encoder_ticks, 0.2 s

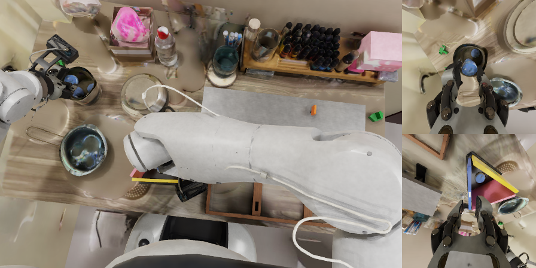R joints 27 -105 -32 -87 -123 -43 -43, 280 118 168, 0 1 -100, -62 78 0, 27. L joints 79 -21 -77 -101 34 -10 -56, 433 440 151, 45 -3 -89, -43 -88 -19, 33. Camera 223 24 913, 17 3 -99, 18 -98 0
2354,858,1688,1054,653,1556,1554,27,2944,1806,1173,896,2436,1933,1406,33

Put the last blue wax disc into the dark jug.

2354,858,1688,1054,653,1556,1554,28,2903,1749,1160,974,2360,1951,1385,0
